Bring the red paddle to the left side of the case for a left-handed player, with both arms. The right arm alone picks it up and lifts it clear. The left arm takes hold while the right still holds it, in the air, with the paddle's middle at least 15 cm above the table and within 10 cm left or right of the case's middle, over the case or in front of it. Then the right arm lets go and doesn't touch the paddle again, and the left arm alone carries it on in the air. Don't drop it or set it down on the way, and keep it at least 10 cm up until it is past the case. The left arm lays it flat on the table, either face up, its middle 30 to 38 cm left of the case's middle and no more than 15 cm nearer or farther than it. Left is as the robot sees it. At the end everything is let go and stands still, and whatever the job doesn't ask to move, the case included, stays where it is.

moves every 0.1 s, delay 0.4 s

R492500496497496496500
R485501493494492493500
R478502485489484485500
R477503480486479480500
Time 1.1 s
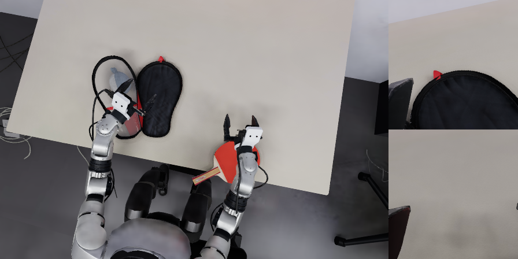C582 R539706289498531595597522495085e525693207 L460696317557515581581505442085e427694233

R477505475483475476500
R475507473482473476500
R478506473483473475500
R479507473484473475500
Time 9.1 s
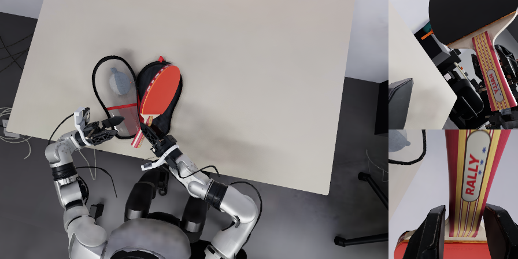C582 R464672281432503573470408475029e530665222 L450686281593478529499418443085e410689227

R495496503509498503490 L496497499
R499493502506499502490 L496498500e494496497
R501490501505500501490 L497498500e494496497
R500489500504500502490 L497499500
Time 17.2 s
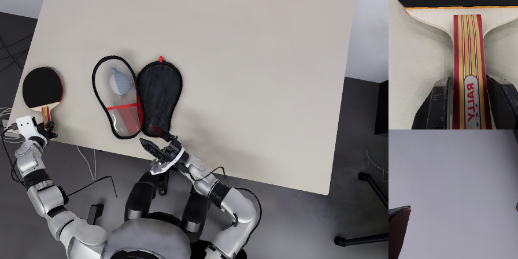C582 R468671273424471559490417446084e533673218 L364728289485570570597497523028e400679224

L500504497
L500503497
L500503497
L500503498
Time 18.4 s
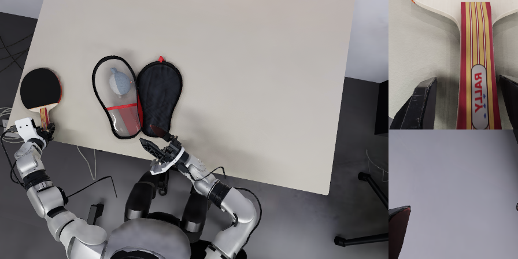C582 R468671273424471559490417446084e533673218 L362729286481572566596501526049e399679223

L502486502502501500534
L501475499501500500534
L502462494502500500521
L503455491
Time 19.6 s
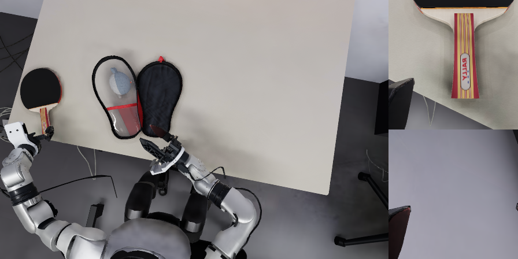C582 R468671273424471559490417446084e533673218 L364716280484573566597500525083e394677214

L498495501
L498496501
L499498501
hold
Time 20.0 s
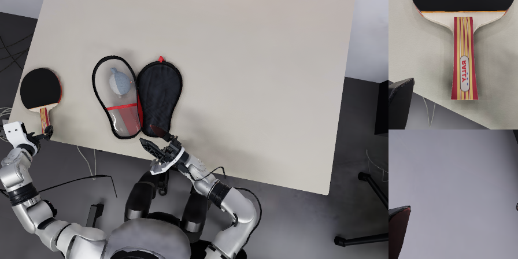C582 R468671273424471559490417446084e533673218 L364715281484573567597499525083e394676214

hold
hold
hold
hold
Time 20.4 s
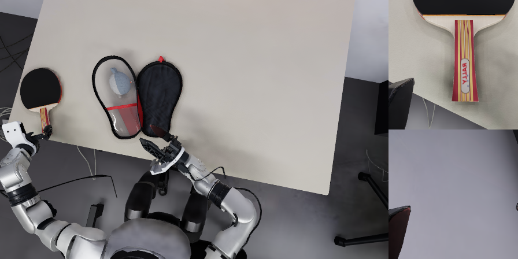C582 R468671273424471559490417446084e533673218 L364714281483572567597499525083e394676214

hold
hold
hold
hold
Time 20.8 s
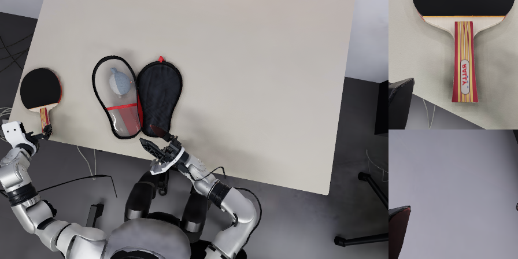C582 R468671273424471559490417446084e533673218 L364714281483572568597499525083e394676214

hold
hold
hold
hold
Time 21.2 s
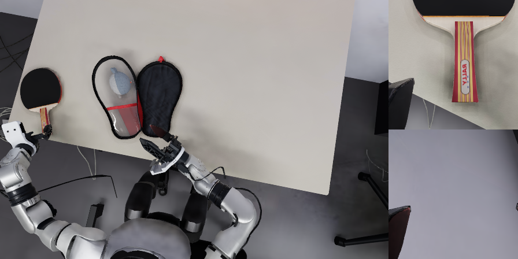C582 R468671273424471559490417446084e533673218 L364714281483572567597499525083e394676214

hold
hold
hold
hold
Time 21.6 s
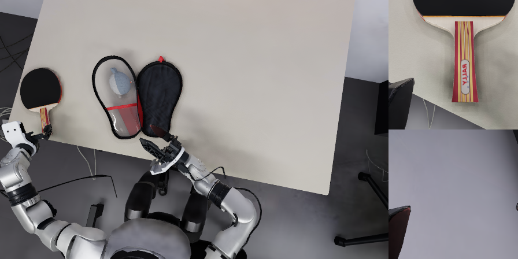C582 R468671273424471559490417446084e533673218 L364714281483572567597499525083e394676214

done
